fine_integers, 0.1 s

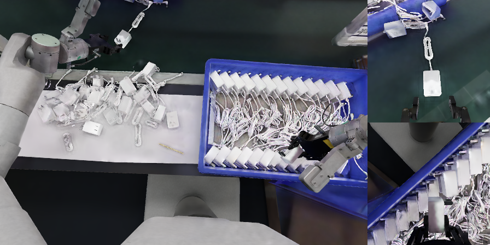R 248 -273 108, -10 25 -96, 67 73 12, 25. L 598 304 56, 60 -37 -71, -53 -85 -1, 53. Camera 159 37 767, 23 2 -97, 4 -100 -1
24755,-27270,10765,-10532,-27507,-2978,2509,59787,30381,5580,26208,-7604,10822,5341

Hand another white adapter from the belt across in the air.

23665,-26518,8222,-9573,-27510,-1278,0,61670,29371,3477,26203,-7572,10776,5402
